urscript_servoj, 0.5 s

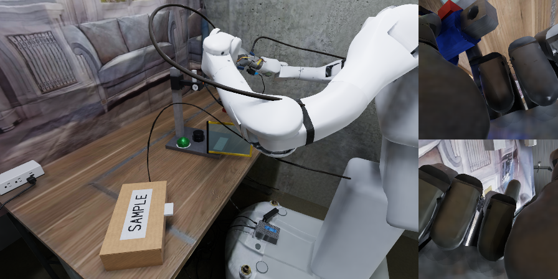R joints -48 -48 -17 -103 -7 32 0, 540 -66 344, 22 89 -39, -84 -3 -55, 37, tips -45 -137 236, -42 -186 236, -13 -140 136, 7 -140 130, 21 -146 122. L joints 22 51 28 -117 27 -45 -52, 446 79 231, 24 14 -96, 48 -87 0, 29, tips -60 151 219, -59 188 219, -25 149 130, -6 151 126, 10 156 118. Camera 98 807 546, 44 -74 -51, -86 -51 0
servoj([-0.8291, -0.8396, -0.3019, -1.7943, -0.1182, 0.5517, -0.0051]) # right
rq_move(155) # right
set_thumb([-0.045, -0.137, 0.236]) # right
set_index([-0.042, -0.186, 0.236]) # right
set_middle([-0.013, -0.140, 0.136]) # right
set_ring([0.007, -0.140, 0.130]) # right
set_little([0.021, -0.146, 0.122]) # right
servoj([0.3759, 0.8985, 0.4945, -2.0400, 0.4714, -0.7832, -0.9112]) # left
rq_move(177) # left
set_thumb([-0.060, 0.151, 0.219]) # left
set_index([-0.059, 0.188, 0.219]) # left
set_middle([-0.025, 0.149, 0.130]) # left
set_ring([-0.006, 0.151, 0.126]) # left
set_little([0.010, 0.156, 0.118]) # left

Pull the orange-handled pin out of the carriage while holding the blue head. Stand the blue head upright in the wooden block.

servoj([-0.9177, -0.9384, -0.1483, -1.9485, -0.3946, 0.5781, -0.1574]) # right
rq_move(147) # right
servoj([0.3671, 0.9340, 0.5282, -1.9396, 0.1306, -0.6216, -1.0312]) # left
rq_move(255) # left
